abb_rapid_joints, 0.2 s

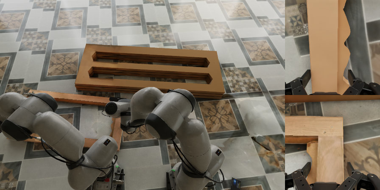R joints 45 31 5 -125 -50 159 98, 375 200 17, 30 -2 -95, -4 -100 0, 89. L joints 57 49 13 -89 -14 137 77, 262 890 22, 0 1 -100, -4 -100 -1, 89. Camera -88 34 1187, 48 1 -88, 6 -100 2
T_ROB_R: MoveAbsJ [44.6,30.6,5.3,-124.7,-50.4,159.0,97.5], vmax, fine, tool0;
T_ROB_R: g_MoveTo 89.2;
T_ROB_L: MoveAbsJ [57.1,49.0,13.2,-88.9,-13.6,136.5,77.3], vmax, fine, tool0;
T_ROB_L: g_MoveTo 88.9;

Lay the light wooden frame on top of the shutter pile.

T_ROB_R: MoveAbsJ [44.6,31.6,5.3,-123.8,-51.2,159.2,98.3], vmax, fine, tool0;
T_ROB_L: MoveAbsJ [57.5,50.0,13.0,-87.7,-13.8,136.2,77.5], vmax, fine, tool0;
T_ROB_L: g_MoveTo 89.2;
